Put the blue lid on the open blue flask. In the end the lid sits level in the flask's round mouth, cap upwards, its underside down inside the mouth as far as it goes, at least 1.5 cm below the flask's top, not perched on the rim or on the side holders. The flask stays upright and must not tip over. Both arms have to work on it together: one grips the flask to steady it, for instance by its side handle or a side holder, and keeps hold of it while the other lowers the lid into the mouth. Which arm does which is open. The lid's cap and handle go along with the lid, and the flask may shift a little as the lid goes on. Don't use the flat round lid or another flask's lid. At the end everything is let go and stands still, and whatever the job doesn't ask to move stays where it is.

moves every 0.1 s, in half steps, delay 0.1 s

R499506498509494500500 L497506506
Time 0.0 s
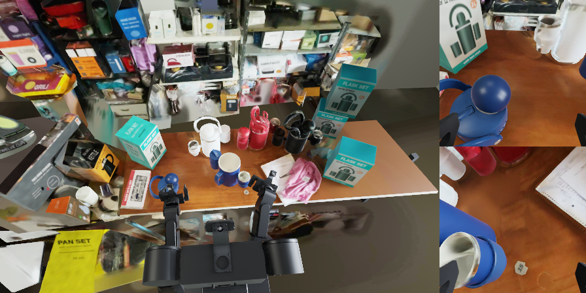C556 R549805397496564577588539473099e545816293 L434804388494537593600497508099e433815271

R500508496519490497500 L494514510496502500500
R507528483524482494500e577504429 L487526518491502500500
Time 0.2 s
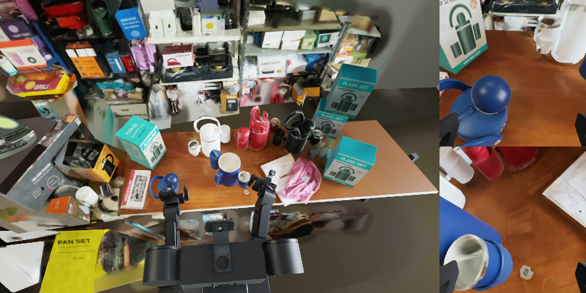C556 R548804398493559581589540478099e547816292 L434804388494537593600497508099e433815272

R508536477533476494500e602498415 L483526527493502499500
R514546475535472485500 L474530532492502502500
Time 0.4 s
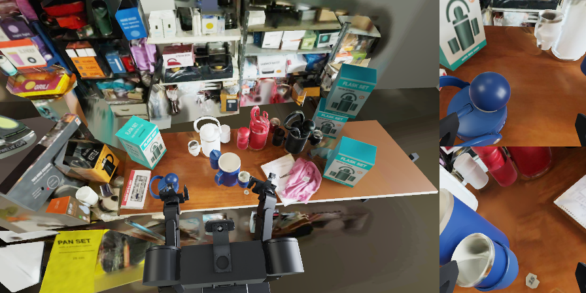C556 R547804397487547587590542491099e553816285 L434806389495540592600496507099e432815273

R501554477535470493500 L472538533488502502500
R505558484534474491500 L469544539487502500500
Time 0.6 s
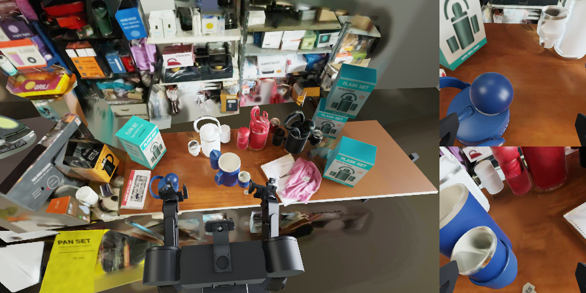C556 R546806395477532592592539509099e563815277 L432809392495542590600497507099e430815276

R502558487535472490500 L468544542488504502500
R494560497534472491500 L465546541488502502500
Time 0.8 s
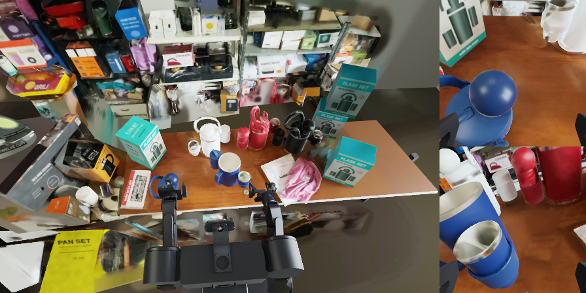C556 R546808394469517593591534524099e570814274 L430813396496546589600497506099e428814279

R488564502532472492500 L467544536487502500500
R481562510534470491500 L474540532488502499500
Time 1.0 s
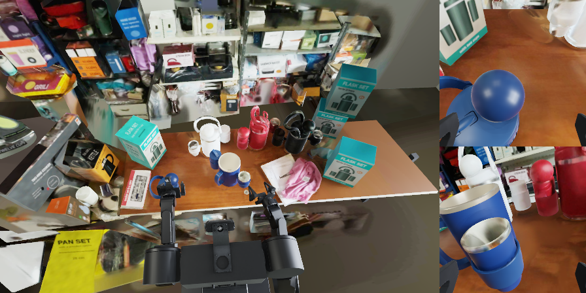C556 R544812393459503591588527539099e577812274 L427817400496550587600498505099e426813283

R479554520535470490500 L473534530490502503500
R486538528534476491500 L478530526492502502500
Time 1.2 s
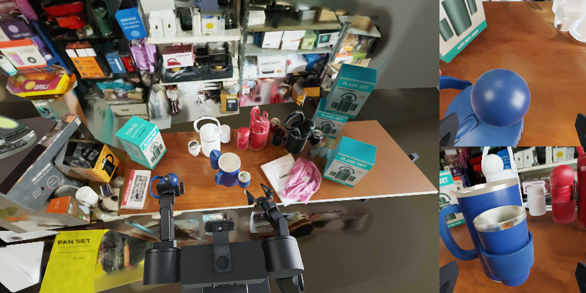C556 R540817392448491585583517553099e581811278 L425820403497553585600499505099e424813286

R487536523527480495500 L480524522491502500500
R490532515518484495500 L483520516493502499500
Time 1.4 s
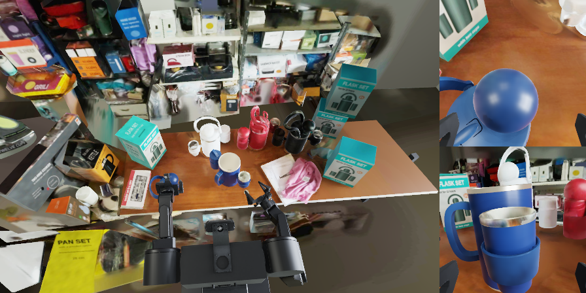C556 R538819394441481578579508561099e585809285 L424822405497555583600499504099e423812289

R496526514513488495500 L485514515
R503510510507494496500 L489510508
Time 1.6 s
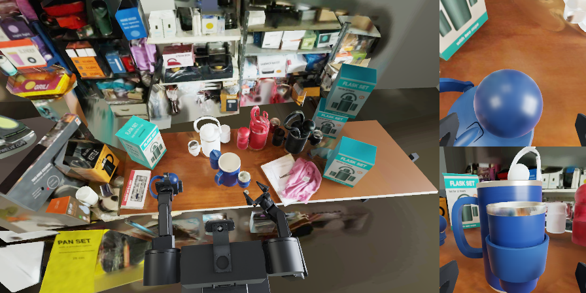C556 R536822395436476573575503566099e586809290 L423824406497557582600499504099e422812290

R506506511 L493506504
R507498505 L495500503
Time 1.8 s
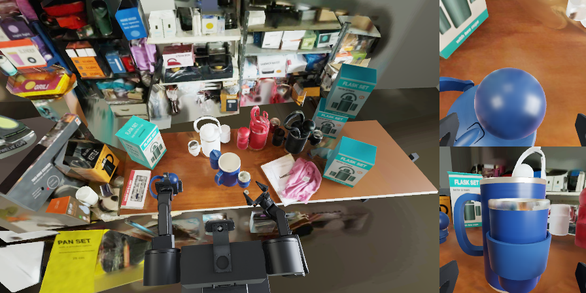C556 R536823395435476572574501567099e587808292 L422825406497557582600499504099e422811291

R507498505 L495500503
R507498505 L496500505
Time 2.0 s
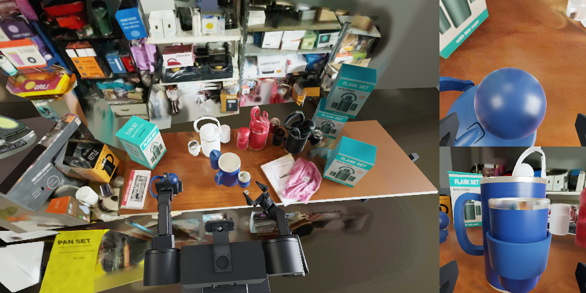C556 R536823395435476572574501567099e587808292 L422825406497557582600499504099e422811291

R506498506 L495500503
R506496506
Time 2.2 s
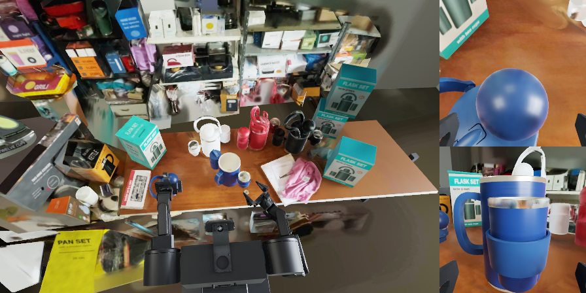C556 R536823395435476572574501567099e587808292 L422825407497557582600499504099e422811291

R503496505
hold
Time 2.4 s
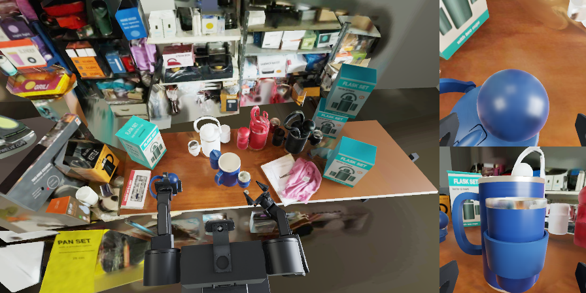C556 R537823396435476572574501567099e587808293 L421825407497557582600499504099e421811291

hold
hold
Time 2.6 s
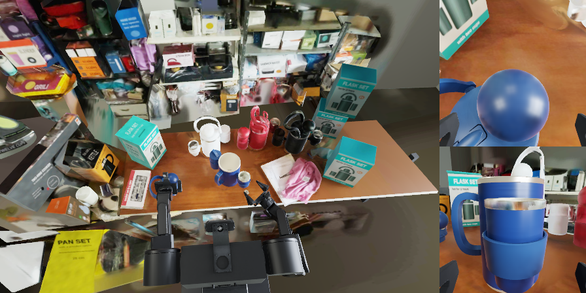C556 R537823396435476572574501567099e587808293 L421825407497557582600499504099e421811291

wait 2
R488496511 L499512510
R477494521 L496524518
R463490533 L495538525
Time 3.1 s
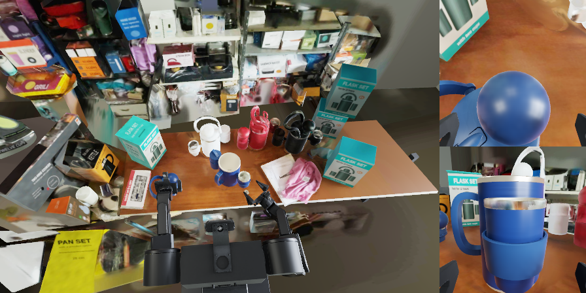C556 R536823397435477572574500567099e587808294 L421826408497556583600499504099e421811292

R455492538 L497546529
R450498534 L498544526
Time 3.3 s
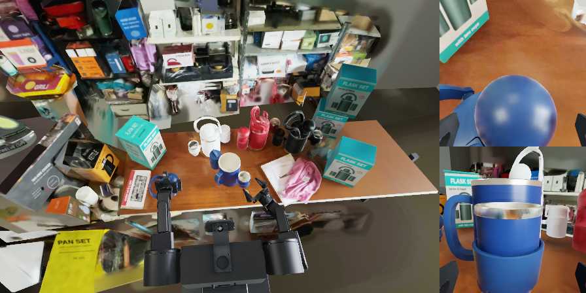C556 R535821401435476572574500567099e586808297 L420829411498556583600498504099e421810294

R460502526 L501536522
R471504518 L501528515
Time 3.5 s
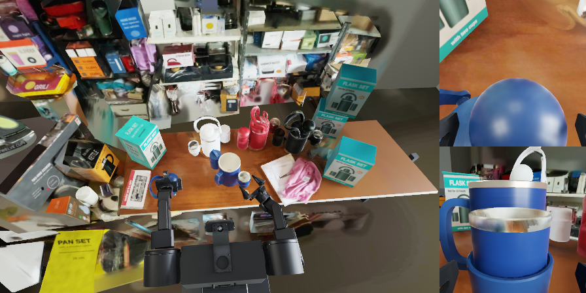C556 R531821404435476572574500567099e583808301 L420832414498556583600498504099e421810296

R474506512 L505522513
R478504505 L506514506
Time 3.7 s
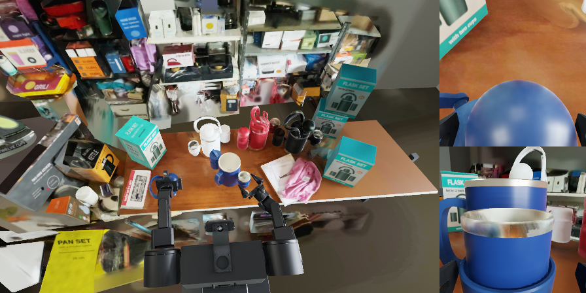C556 R529821406435476572574500567099e582808302 L419834415498556582600498504099e421809298

R483502502 L508506502
R487502500 L509502500
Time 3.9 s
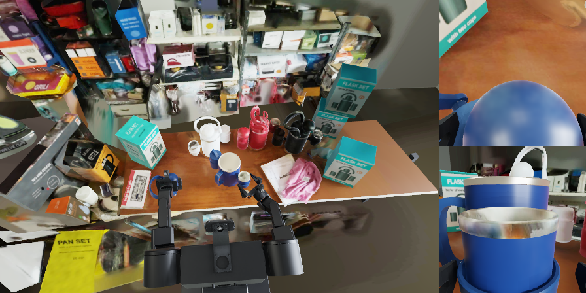C556 R529821407435476572574500567099e582808303 L419835416498557582600498504099e421809299

R488502499 L509502500
R487502498 L509502500
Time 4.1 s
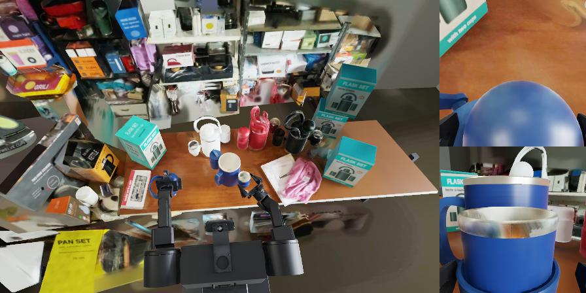C556 R529821407435476572574500567099e581808303 L419835416498557582600498504099e421809299

R487500498 L509502500
R488500499 L506502499
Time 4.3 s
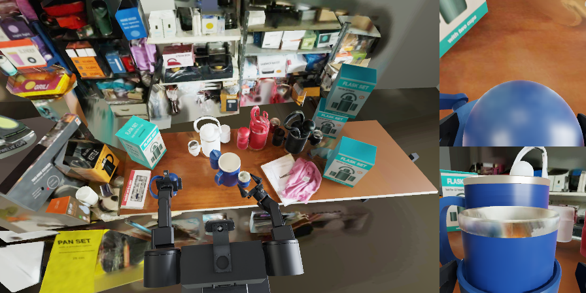C556 R528821407435476572574500567099e581808303 L419835416497557582600499504099e421809299

R495500498
hold
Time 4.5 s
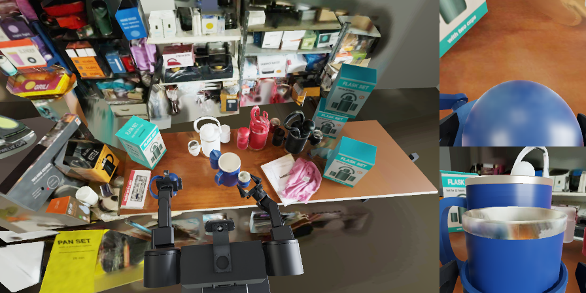C556 R527821407435476572574501567099e581809303 L419835416497557582600499504099e421809299

hold
hold
R499500498500500500460 L503500501498500501461
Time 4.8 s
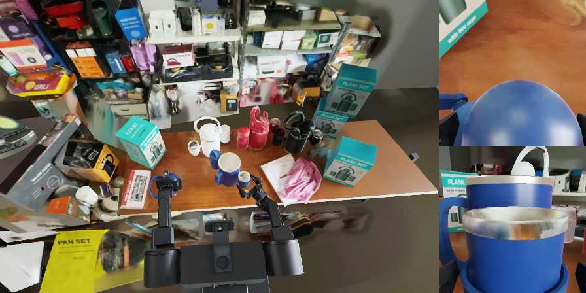C556 R527821407435476572574501567099e580809303 L419835416497557582600499504099e421809299

R497500499500500500460 L502500499498500501461
R499500498500500500470 L503498501500500500476
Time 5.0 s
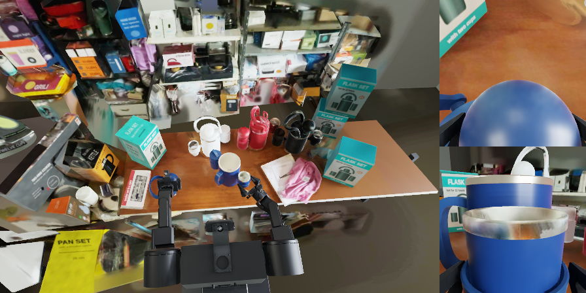C556 R527822407435476572574501567080e580809303 L420835416497557582600500504082e421809299

R500500500500500500480 L500500500500500500481
R500500500500500500480 L500500500500500500481
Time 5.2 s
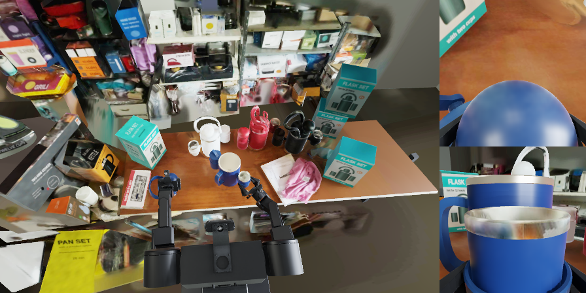C556 R527822407435476572574501567076e580809303 L420836416497557582600500503080e421809299

R500500500500500500480 L500500500500500500481
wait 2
L500478500
L500456500
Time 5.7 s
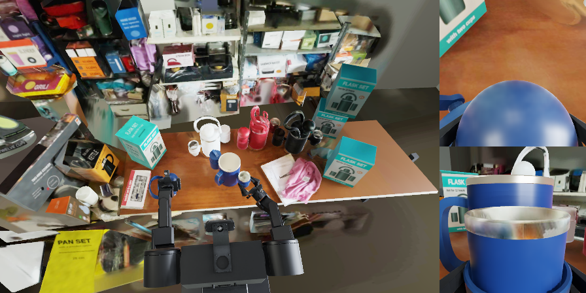C556 R527822407435476572574501567076e580809303 L420836416497558581600500503080e421809299

L512416505504504498490
L522380511509506500490
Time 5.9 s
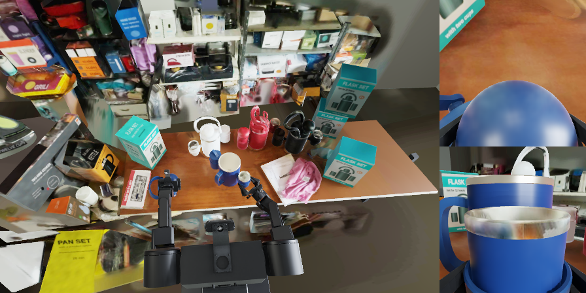C556 R527822407435476572574501567076e580809303 L421834414498562579600500503080e421809299

L547350520515514499490
L571338526516522500490
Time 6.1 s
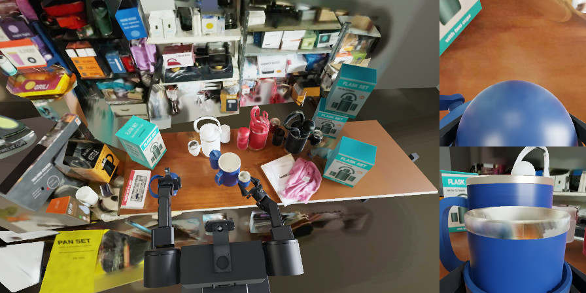C556 R527822407435476572574501567076e580809303 L423827413500563577600499501080e421809300

L588340528516528500490
L596348523517530498490
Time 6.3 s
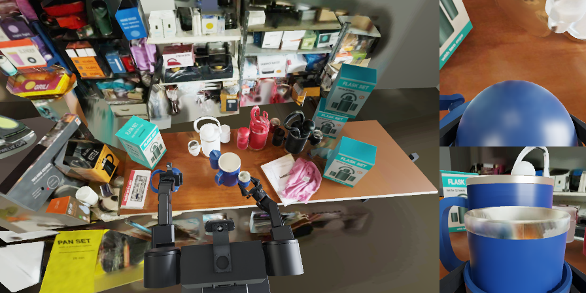C556 R527822407435476572574501567076e580809303 L430815415506562578600499493080e421808303

L596358519514530497490
L595360517512530498490
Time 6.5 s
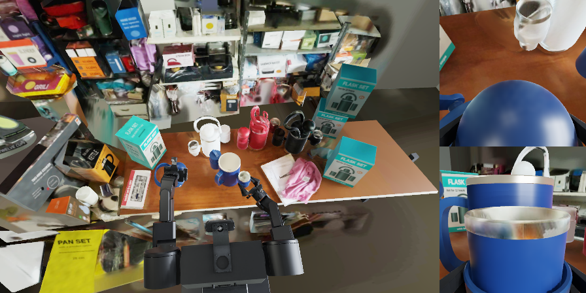C556 R527822407435476572574501567076e580809303 L439803417515561578598498483080e422806309

L595360517513528500490
L597360516514530497490
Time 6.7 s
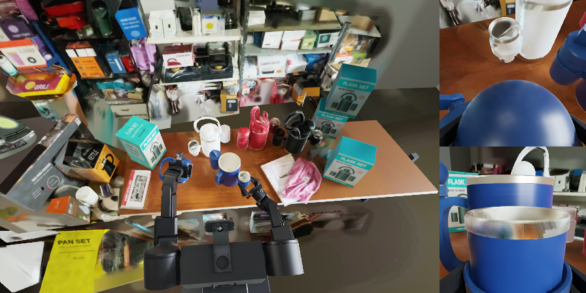C556 R527822407435476572574501567076e580809303 L448793418522561576596498473080e423804315

L611378513512532498490
L617398514511530499490
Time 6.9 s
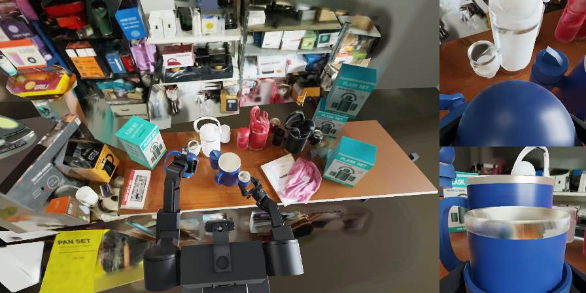C556 R527822407435476572574501567076e580809303 L458782419531559574593498464080e426801322

L634432512510532497490
L640464515508532498490e532466555
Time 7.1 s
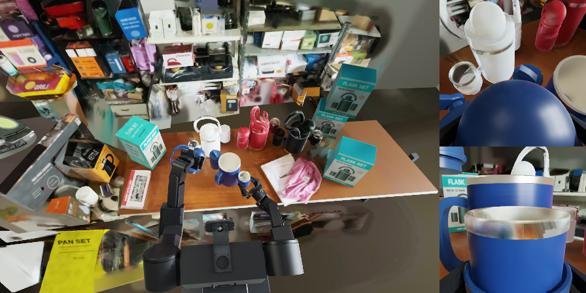C556 R527822407435476572574501567076e580809303 L470774420538557573589499454080e430797329

L641488513502530499490e529464550
L635494514501530502490
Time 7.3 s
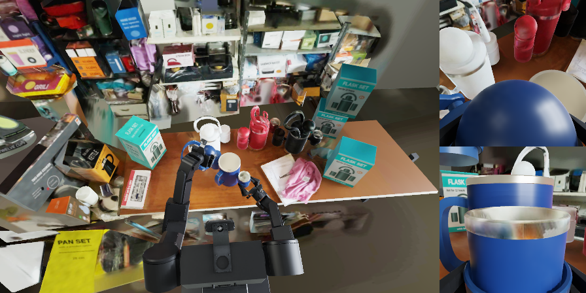C556 R527822407435476572574501567076e580809303 L484773421547556569583499444080e434795333

L635488514503528496490
L630488514503528496490
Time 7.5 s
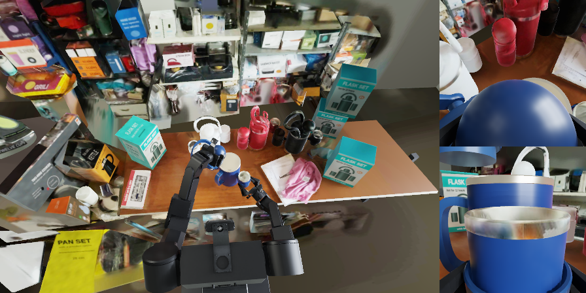C556 R527822407435476572574501567076e580809303 L497773423553556564577499437080e438792338

L608504510502524499490e526462540
L584516512502518499490e512464535
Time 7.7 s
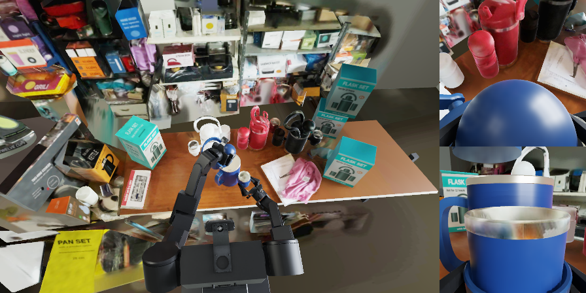C556 R527822407435476572574501567076e580809303 L510773424560555559571499429080e442789341

L537528510501508502490
L506532506
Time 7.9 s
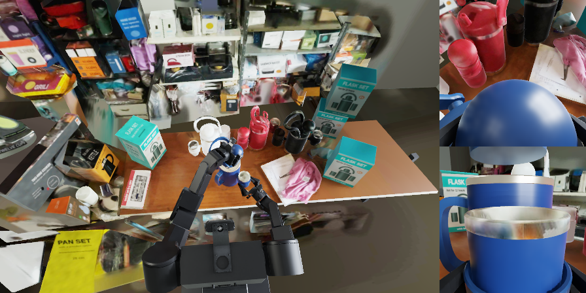C556 R527822407435476572574501567076e580809303 L518776424562555556567500426080e444786344

L499514503
L497506499e488498499
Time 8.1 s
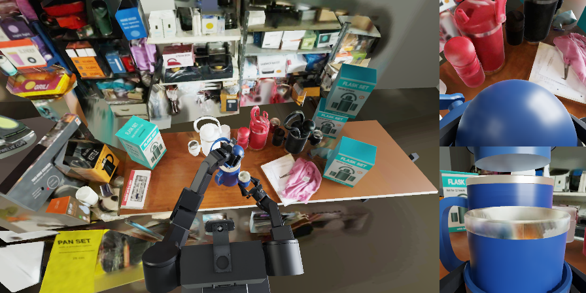C556 R527822407435476572574501567076e580809303 L518778425563555555567499426080e444786344

L496502500e488496502
L496498500
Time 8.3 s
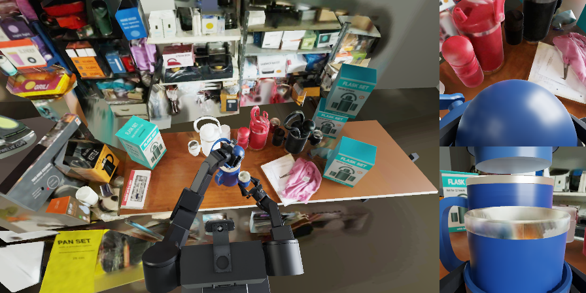C556 R527822407435476572574501567076e580809303 L519780425563555555566499425080e444786344

L490494503
L490492503
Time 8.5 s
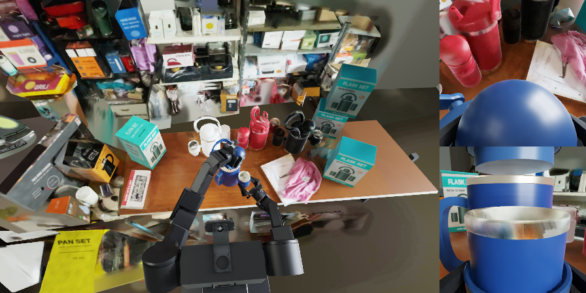C556 R527822407435476572574501567076e580809303 L520780424563555555566499425080e443786344

L492492502
L496490502
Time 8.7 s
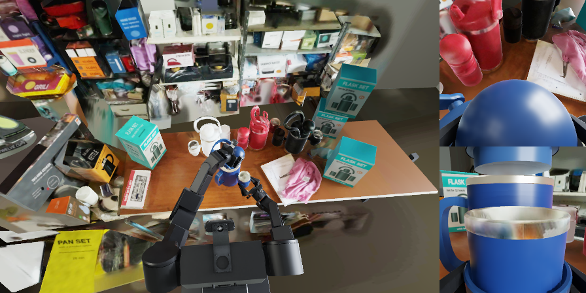C556 R527822407435476572574501567076e580809303 L519780424563555555566499425080e443786344

L498490501
L498490501
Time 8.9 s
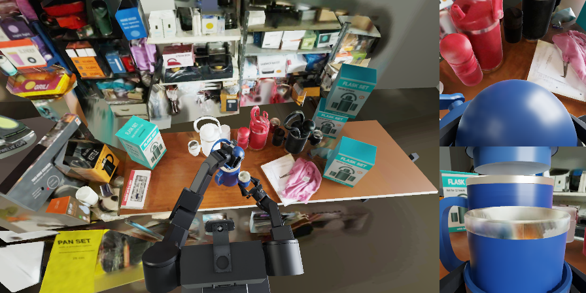C556 R527822407435476572574501567076e580809303 L519780424563555555566499425080e443786344

L500492500
L498494501
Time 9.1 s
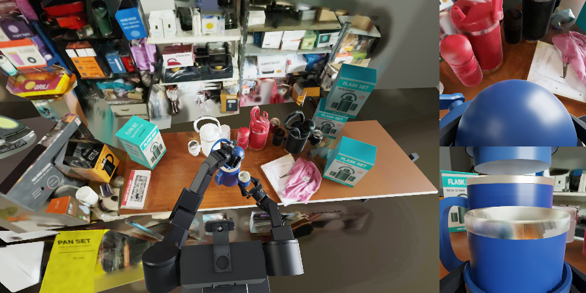C556 R527822407435476572574501567076e580809303 L519780424563555555566499425080e442786344

hold
hold
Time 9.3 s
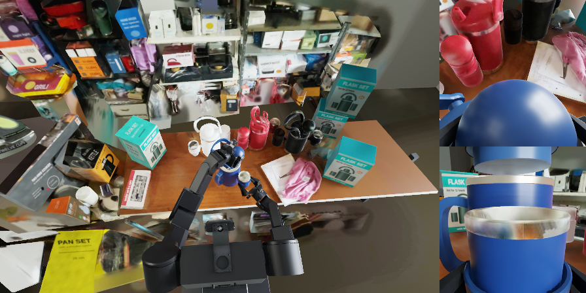C556 R527822407435476572574501567076e580809303 L519779424563555555566499425080e442786344

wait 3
L496508502502500504490
L493520504
L494528501
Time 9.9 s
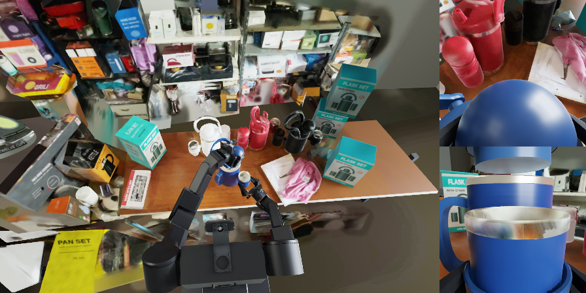C556 R527822407435476572574501567076e580809303 L518779425563554556566500425080e442786344

L497534499
L500540496e486500499
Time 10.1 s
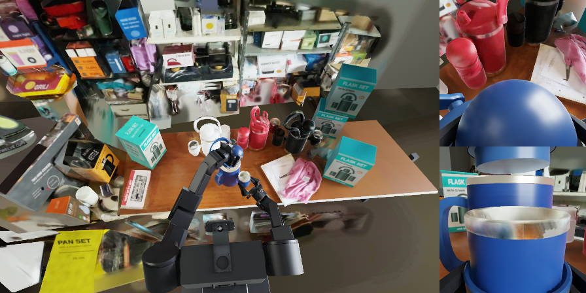C556 R527822407435476572574501567076e580809303 L517779425563553557567500425080e441786344

L499546494496500505490e483500498
L496546493495500507490
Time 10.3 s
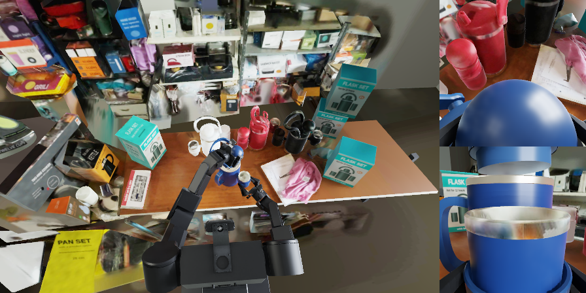C556 R527822407435476572574501567076e580809303 L518781425563553557566501425080e440786344

L497538495494500506490
L501538493494500506490
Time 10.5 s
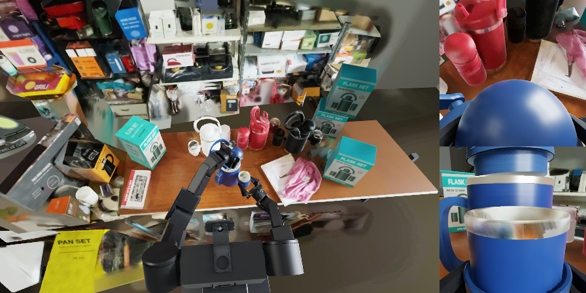C556 R527822407435476572574501567076e580809303 L517782425563554557566502425080e439786344

L496544493494500506490
L498540492493500504490
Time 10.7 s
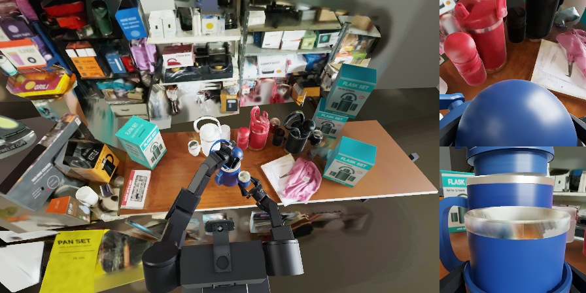C556 R527822407435476572574501567076e580809303 L517783425562554556566502425080e438786344

L496544493491500505490
L501546493491500505490e490500499
